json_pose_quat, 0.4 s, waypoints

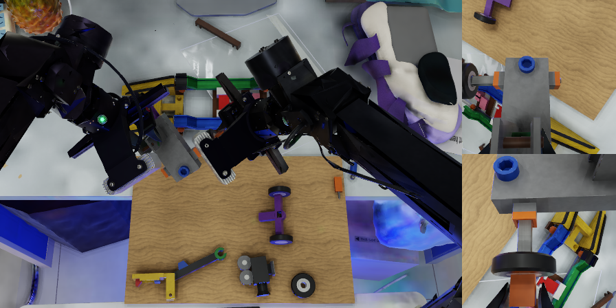R 313 -11 150, 18 54 -82, 68 53 50, 17. L 290 100 183, -3 -50 -87, -33 82 -46, 22. Camera -5 -2 855, 37 -2 -93, -4 -100 1
{"right": {"position": [0.313, -0.011, 0.150], "rotation": [0.027, -0.382, -0.874, -0.299], "gripper": 0.017}, "left": {"position": [0.290, 0.100, 0.183], "rotation": [0.057, 0.158, -0.953, 0.251], "gripper": 0.022}}

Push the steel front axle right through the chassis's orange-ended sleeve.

{"right": {"position": [0.312, -0.008, 0.151], "rotation": [0.034, -0.376, -0.875, -0.303], "gripper": 0.016}, "left": {"position": [0.289, 0.106, 0.179], "rotation": [0.054, 0.164, -0.957, 0.234], "gripper": 0.000}}
